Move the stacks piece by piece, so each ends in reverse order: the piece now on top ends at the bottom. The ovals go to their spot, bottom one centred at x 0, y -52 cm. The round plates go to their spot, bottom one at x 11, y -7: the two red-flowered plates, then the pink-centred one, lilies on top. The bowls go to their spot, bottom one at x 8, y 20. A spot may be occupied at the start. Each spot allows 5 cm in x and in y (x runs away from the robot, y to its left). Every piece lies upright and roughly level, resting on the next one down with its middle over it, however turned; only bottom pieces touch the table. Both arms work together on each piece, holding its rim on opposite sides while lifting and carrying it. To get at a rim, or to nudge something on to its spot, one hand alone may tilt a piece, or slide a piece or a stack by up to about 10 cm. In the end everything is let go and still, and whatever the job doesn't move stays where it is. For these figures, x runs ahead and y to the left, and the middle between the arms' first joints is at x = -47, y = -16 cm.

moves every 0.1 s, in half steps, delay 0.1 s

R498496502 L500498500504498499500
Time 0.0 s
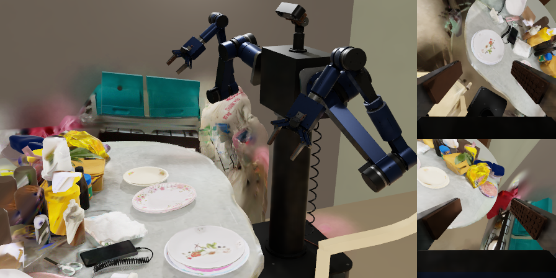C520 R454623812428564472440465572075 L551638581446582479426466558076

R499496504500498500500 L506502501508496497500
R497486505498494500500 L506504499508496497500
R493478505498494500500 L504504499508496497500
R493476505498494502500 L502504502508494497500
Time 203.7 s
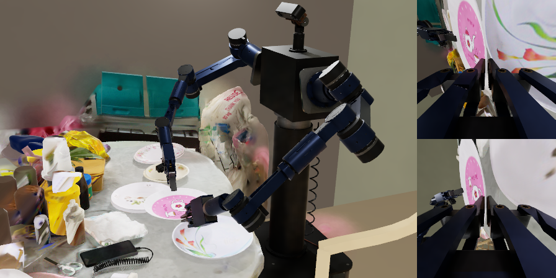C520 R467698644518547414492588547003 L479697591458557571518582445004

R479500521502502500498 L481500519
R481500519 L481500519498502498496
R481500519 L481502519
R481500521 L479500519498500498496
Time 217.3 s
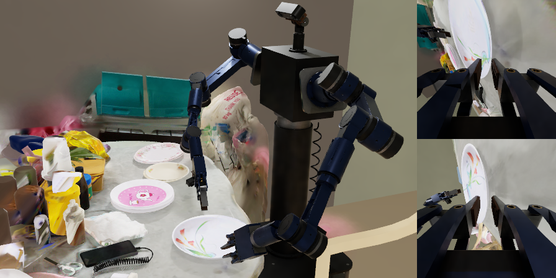C520 R496703621514551415493586551019 L511701549460563566519576438017

R503500495 L502504500
R503500495 L502504500
R501502496 L500504502
R501502496 L500504502
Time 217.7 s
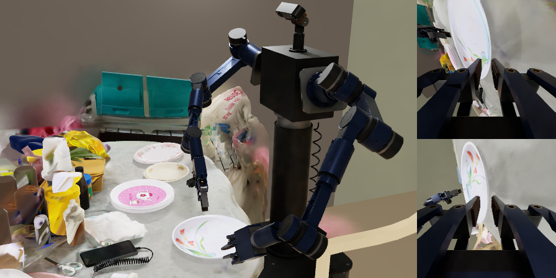C520 R496704621514551415493586551019 L512702550460563566519576438017

R503500495 L500504500
R503500493 L500504500
R503500493 L500504500
R503502495 L500504500
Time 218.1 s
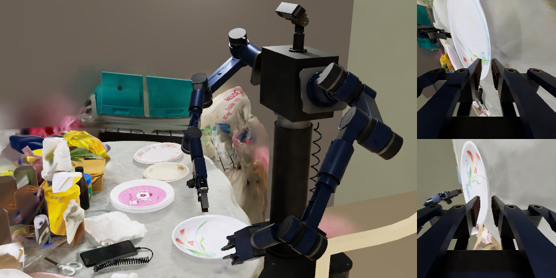C520 R496704620514551415493586551019 L512703550460563567519577439017

R503502495 L500504500
hold
hold
hold
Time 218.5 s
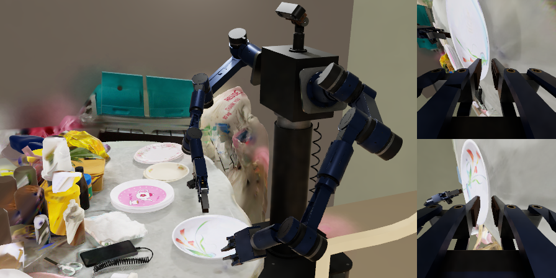C520 R497704619514551415493586551019 L512703550460563566519577438017

hold
L500502500
R502502498 L500502502
R503504495 L499506504
R503506491 L497510507
R503506491 L497510507
R505506493 L499508504
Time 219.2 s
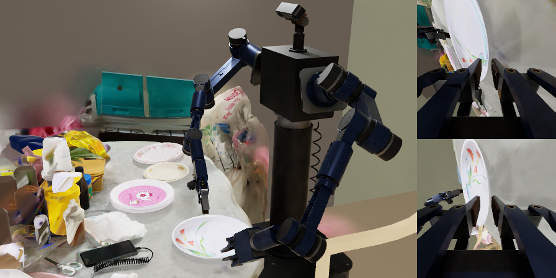C520 R497705618514551415492586551019 L511705551460563566519577438017

R503506493 L499506504
R503504493 L497506505
R503504493 L497506507
R501504494 L499506506
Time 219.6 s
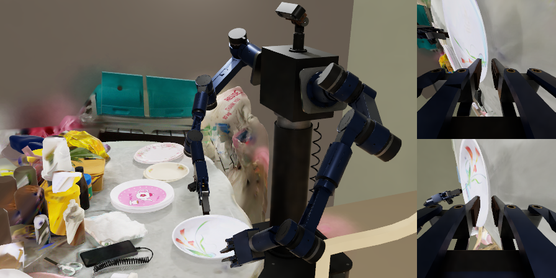C520 R497706616514551415493586551019 L511706552460563566519577438017

R501504496 L499504504
R501504496 L498504502
R501502496 L498504502
R502502498 L498504502
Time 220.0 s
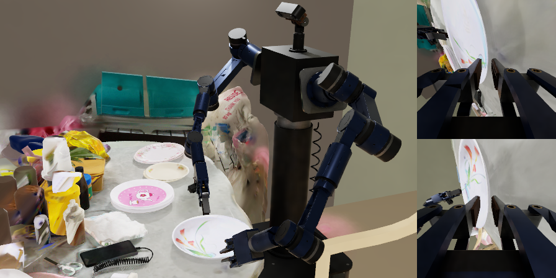C520 R498707615514551415493586551019 L511707553460563567519577439017

R501502496 L498504502
R501502496 L497504505
R503502495 L497502505
R501502496 L499502504
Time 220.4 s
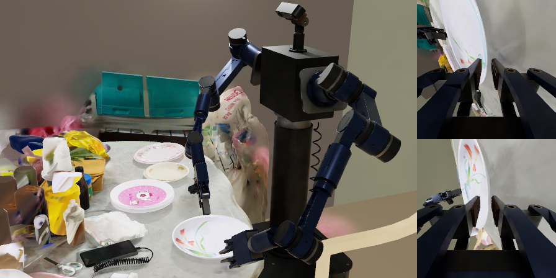C520 R498707615514551415493586551019 L510708553460563566519577438017

R501502496 L498504502
R501502496 L498504502
R501504496 L499504504
R501502496 L499504504
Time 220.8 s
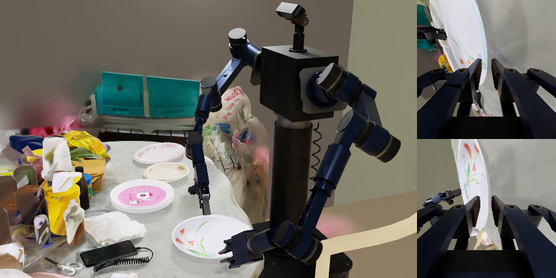C520 R498708614514551415493586551019 L510708554460563566519577438017

hold
hold
R500500500502500500481 L500500500500500500483
R500500500502500500481 L500500500500500500483
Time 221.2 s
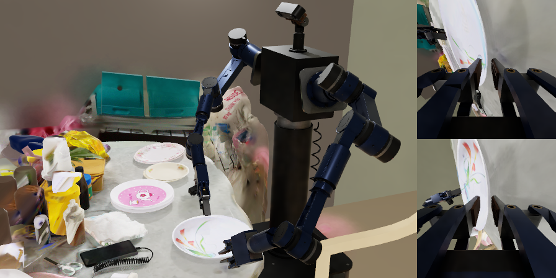C520 R498708614514551415493586551015 L510708554460563566519577438013

R500500500500500500490 L500500500500500500492
hold
hold
hold
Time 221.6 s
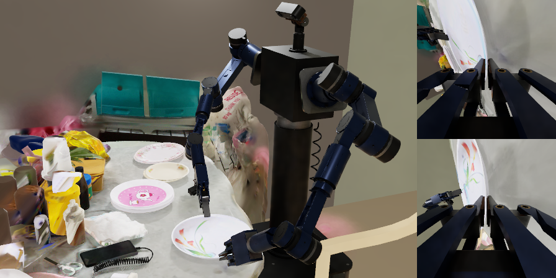C520 R498708614514552415494586551003 L510708554460563567518577438004

hold
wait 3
R500490500 L500490500
R500480500 L498480500
R495476505 L495476507
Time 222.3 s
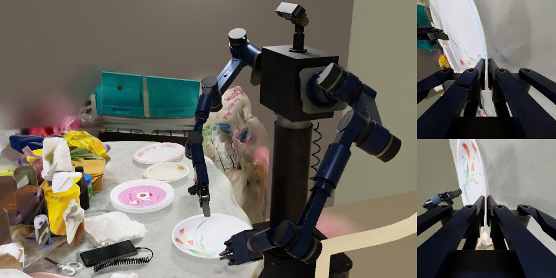C520 R498707614514552416494585552003 L510707554460563567518577439004

R491476509 L494476511
R492476511498498500498 L494476511
R490478514 L490476514
R487480518496498501498 L488478516
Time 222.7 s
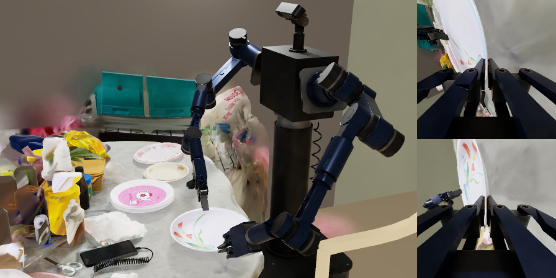C520 R496702616514551415494586551003 L509702556460563567519577439004

R485482518 L488480516
R487484518 L489482518
R485484518496500501498 L489482520
R485484518 L489482520
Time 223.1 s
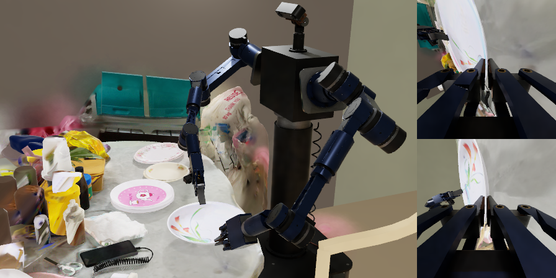C520 R493698619515549414494587549003 L506699560460563567519577439004

R487490520498498498498 L487486520
R483490521 L485488522500498500497
R483490523496500501498 L487490522
R483492523 L487492522
